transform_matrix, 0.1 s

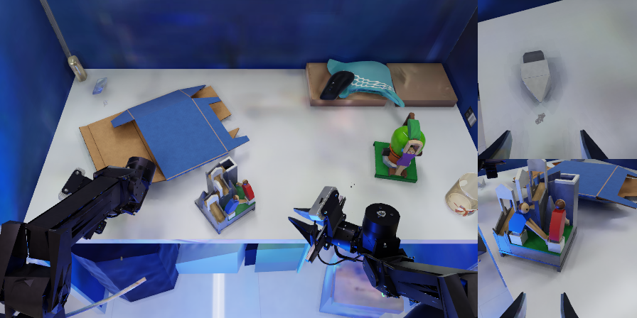R 356 -142 105, 56 79 -25, 81 -58 -1, 21. L 427 334 48, 24 72 -65, 94 -33 -2, 46. Camera -6 3 854, 57 -3 -82, -6 -100 0
right matrix: 0.151 0.812 0.564 0.356 0.197 -0.584 0.788 -0.142 0.969 -0.008 -0.248 0.105; gripper: 0.021
left matrix: 0.224 0.945 0.240 0.427 0.608 -0.327 0.723 0.334 0.762 -0.016 -0.648 0.048; gripper: 0.046

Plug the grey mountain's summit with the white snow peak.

right matrix: 0.143 0.818 0.557 0.355 0.195 -0.575 0.795 -0.140 0.970 -0.005 -0.242 0.107
left matrix: 0.179 0.964 0.198 0.427 0.602 -0.266 0.752 0.346 0.778 -0.015 -0.628 0.045
